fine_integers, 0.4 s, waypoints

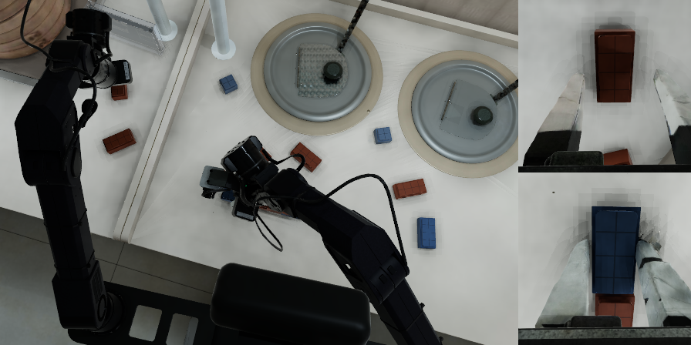R 276 108 22, 2 41 -91, 100 -5 0, 32. L 471 425 45, 27 10 -96, 33 -94 0, 51. Camera 121 28 967, 22 4 -97, 20 -98 0
27602,10791,2160,-20451,-19377,-4381,3163,47060,42477,4549,-30154,-5103,-4481,5107

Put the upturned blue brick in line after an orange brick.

27842,10460,1778,-20481,-19352,-4378,1904,47257,42748,1713,-30164,-5123,-4307,4790
